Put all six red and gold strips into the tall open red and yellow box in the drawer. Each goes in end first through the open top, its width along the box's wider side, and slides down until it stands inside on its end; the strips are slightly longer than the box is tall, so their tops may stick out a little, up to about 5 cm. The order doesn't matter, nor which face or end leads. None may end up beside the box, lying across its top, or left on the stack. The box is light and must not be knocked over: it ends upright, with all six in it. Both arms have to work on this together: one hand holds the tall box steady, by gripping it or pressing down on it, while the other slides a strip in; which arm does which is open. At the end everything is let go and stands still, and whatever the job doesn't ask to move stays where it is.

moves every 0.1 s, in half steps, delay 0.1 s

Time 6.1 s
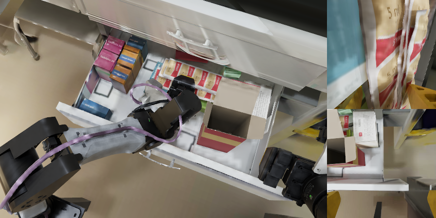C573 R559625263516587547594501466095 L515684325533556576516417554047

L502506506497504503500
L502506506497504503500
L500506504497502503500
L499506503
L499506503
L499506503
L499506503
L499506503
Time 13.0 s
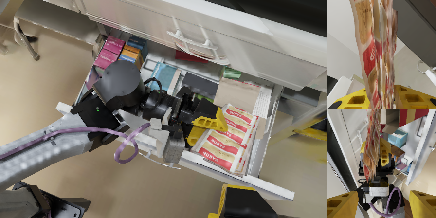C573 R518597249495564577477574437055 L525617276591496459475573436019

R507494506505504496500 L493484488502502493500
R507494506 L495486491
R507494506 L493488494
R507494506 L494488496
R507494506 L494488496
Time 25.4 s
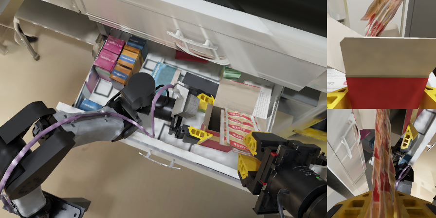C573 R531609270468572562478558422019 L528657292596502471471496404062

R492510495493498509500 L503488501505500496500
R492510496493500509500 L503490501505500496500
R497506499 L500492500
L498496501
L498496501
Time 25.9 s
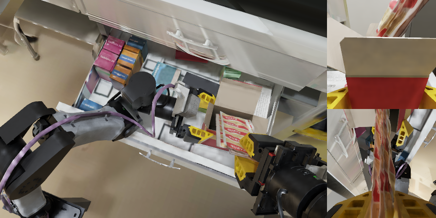C573 R530611269465572559476555420019 L529657292596502471471498404062

L498496501
L498496501
L498496501
hold
hold
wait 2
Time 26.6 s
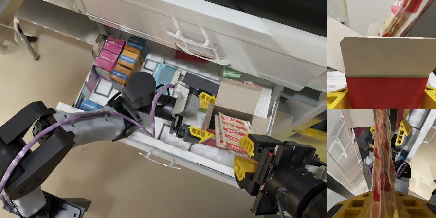C573 R529611269464572559475554419019 L529656292596501471471498404062

hold
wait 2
R503504501501498497500 L499502498
R504510505499496498500
R503516509497496499500 L499506498
R504516516495496498500 L500508500
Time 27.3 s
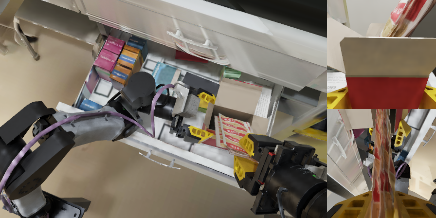C573 R530612269464573558475553419019 L529656292596501471471499404062

R505522526489498500500 L500512500
R506528534485498499500 L498516501
R507538542478500499500 L500518500
R508542546477502496500 L500520500
R513550548473506497500 L499522498
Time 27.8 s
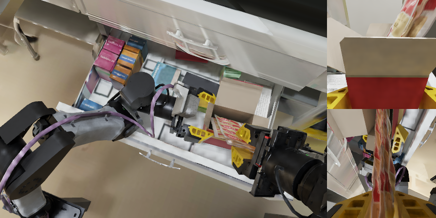C573 R530618275461577550474544414019 L529655292596500471471500404062

R515556548472506500500 L499520498
R521568550465512504500 L498520501
R521574550462516506500 L498520501
R520578548458520507500 L499520498
R518578542458524507500 L499522498495500504500
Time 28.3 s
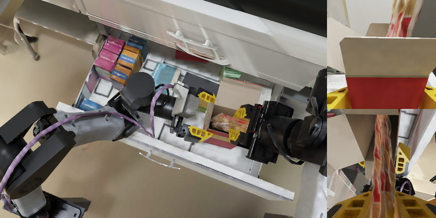C573 R533634286458585533467520408019 L529655292596500471471501404062

R514574531464524507500 L499522498495500504500
R511568519470522505500 L497522499495500504500
R506558504479516501500 L497522499495500504500
R503554497483512500500 L497522499494500507500
R500544494487508499500 L499522498494500507500
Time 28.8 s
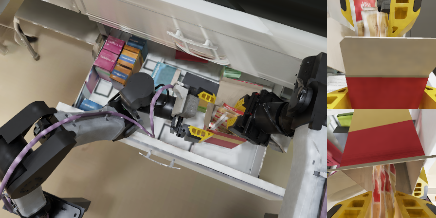C573 R536646291457587525456504410019 L529655292596499471471502404062

R500528494492504496500 L499524498494500507500
R500514494494502496500 L499520498495500504500
R499506492494500496500 L497516497
R498502490494500496500 L496512495
R498502490494500496500 L496512495
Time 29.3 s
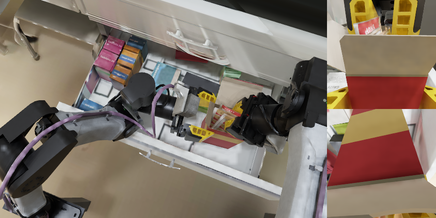C573 R536650292457587525454503411019 L529656293596500472472500404062

R498502490494500496500 L496512495
R498502488494500496500 L497512492
R498502488494500496500 L497514492
R498502490494500496500 L498512494
R498500490 L498512494
R498500490 L498512494
R498500490 L498512494
R498500490 L498512494
R498500490 L498512494
R498500490 L498510494
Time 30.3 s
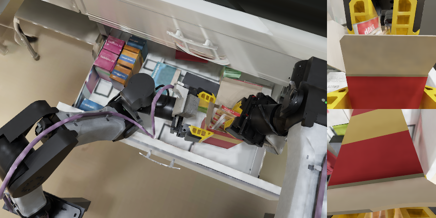C573 R536650292458587524454502411019 L529657293596500473473500404062

R499498492 L499510496
R500498494 L499510496
R500498494 L499508496
R500498494 L499508496
R500498494 L499510496
R500498494 L499510496
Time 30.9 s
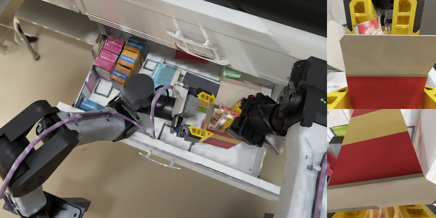C573 R536650291459588524454502411019 L529657293596500472472501404062

R499498496 L499510496
R499498496 L499508496
R499498496 L499508496
R499498496 L499508496
R499498496 L499508496
R499498496 L499508496
L499508496
L499508498
L500508500
L500508500
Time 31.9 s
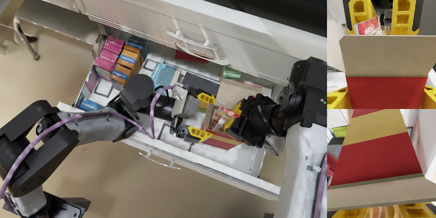C573 R536650291459588523454502411019 L529657292596500471471501404062

L501506502
L501506502
L501506502
L501508502
L501506502
L501506502
R500500500503500501514 L501508502
R500498500503500501508 L501506502
R501490502504500499500 L501506502
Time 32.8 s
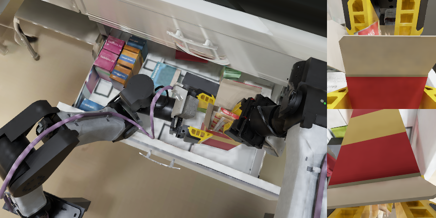C573 R535649290459588524454502411026 L529657292596500471471500404062

R503490503504498499500 L501506502
R502472499508498497500 L501506502
R502450493512496493500 L501506502
R499428481518494491500 L501506502
R499418473522492490500 L501506502
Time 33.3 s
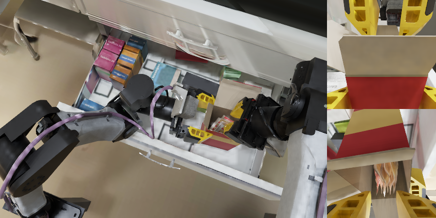C573 R535645290460588527454507411027 L529657292596500471471500404062

R498430467519492489500 L501506502
R499446468514494491500 L501506502
R504472482507496495500 L501506502
R507490495 L501506502
R510500505 L501506502
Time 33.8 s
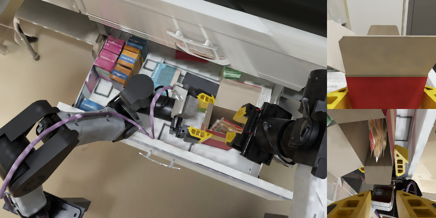C573 R533632283463586535458518411027 L529657292596500471471500404062

R509502507 L501506502
R510502509 L501504502
R510502509 L502504499
R510502509 L502504499
R510502509 L502504499
R510502509 L502504499
R510502509 L502504499
R510502509 L502504499
R507504508 L500504500
R505506507 L500504500
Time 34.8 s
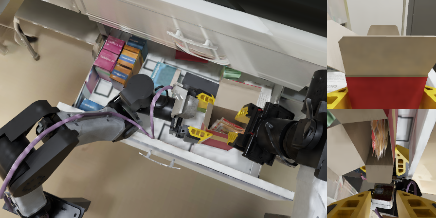C573 R534632283464586536459520411027 L529657292596500471471500404062

R503508503
R503506503
R503506503
R501508504
R501506504
R502506506
R502506506
R502506506
R501508504
R503508503 L501498502499500503526
R501506504 L501496502501500502526
R501506504 L489484506503500497516
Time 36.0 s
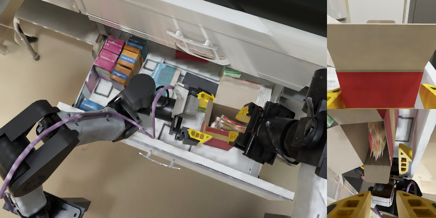C573 R534632284464586536459520411027 L529661292596504472472493404086

R501506504 L481466511509500490500
R501506504 L460454519512500487500
R501504502 L440446528513500484500
R501504502 L436436530517500483500
L444424523520502480500
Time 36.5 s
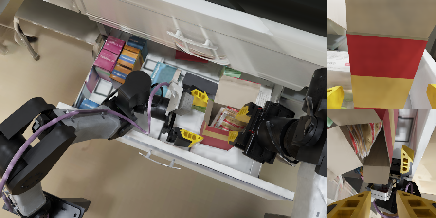C573 R534632284463586535459519411027 L523664295596507472473488404087

L466428506520504480500
L480438499519506482500
L488446496519504482500
L491446499519502482500
L492446501519500482500
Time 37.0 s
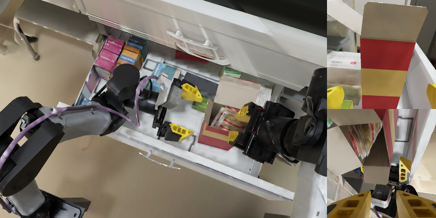C573 R534632284463586535459519411027 L519661297596505471472488405087

L492446503519500482500
L492446503521500482500
L492446503521500482500
L491446503521500482500
L492446503521500482500
L492446503521500482500
L492444503521500482500
L492446503521500482500
L500500500500500500500
hold
L500496500
L500484504508500493500
L500476504511498490500
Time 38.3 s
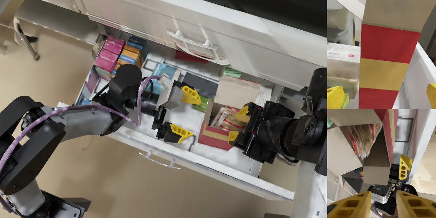C573 R534632284463586535459519411027 L519664296595508471472482406087

L500474504511500490500
L500474504511500490500
L500474504513500489500
L500474504513500489500
L496456506518500485500
L490438508521500482500
L484412508527500475500
L478386510534500470500
L476376511537500467500
L478380510539500467500
L485406506533500473500
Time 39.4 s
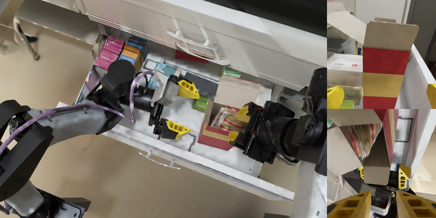C573 R534632284463586535459519411027 L516655298596504472472490404087

L489426506526500478500
L492436503523500481500
L493438505523500481500
L493438505523500481500
L493438505523500481500
L493438505524500483500
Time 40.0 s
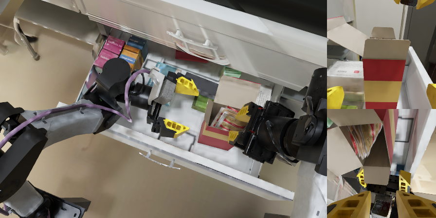C573 R534632284463586535459519411027 L516653298596503471472493404087

L493440505524500483500
L493440505524500483500
L494440507522500484500
L494440507522500484500
L494440507521498482500
L494440507523498481500
L494440507523498481500
L500500500500500500500
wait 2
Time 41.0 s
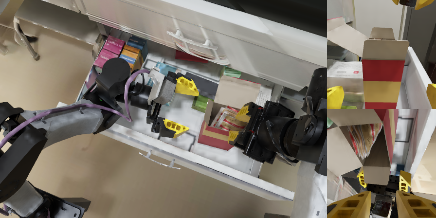C573 R534632284463586535459519411027 L516654297596504471471490405087

L499490503505500496500
L499484503508500493500
L499482503508500493500
L499482503508500493500
L499482503508500493500
L500482500510500492500
L500482500510500492500
L500482500510500492500
L499482503510500492500
L499482503510500492500
L499484503508500493500
L500484500508500493500
L500484500508500493500
L500484500508500493500
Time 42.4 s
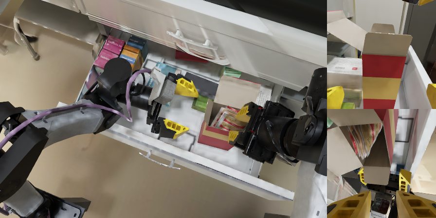C573 R534632284463586535459519411027 L516655297596504471471489405087

done
